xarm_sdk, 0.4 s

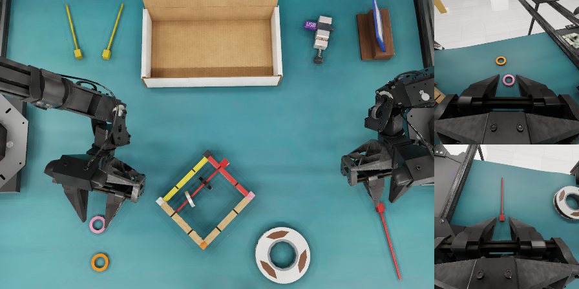R -117 -299 45, -72 -14 -68, -18 98 0, 26. L -142 225 41, -84 22 -50, 26 97 0, 37. Camera -166 4 766, 21 0 -98, -2 -100 0
right.set_servo_cartesian([-116.7, -299.2, 44.6, -179.8, -47.5, -169.6])
right.set_gripper_position(341)
left.set_servo_cartesian([-141.8, 224.8, 41.4, -179.7, -59.7, 165.0])
left.set_gripper_position(495)

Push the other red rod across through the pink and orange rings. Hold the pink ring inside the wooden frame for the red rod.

right.set_servo_cartesian([-121.0, -302.3, 28.5, -179.6, -48.1, -169.6])
right.set_gripper_position(457)
left.set_servo_cartesian([-146.1, 227.9, 26.9, -179.8, -59.8, 165.0])
left.set_gripper_position(666)
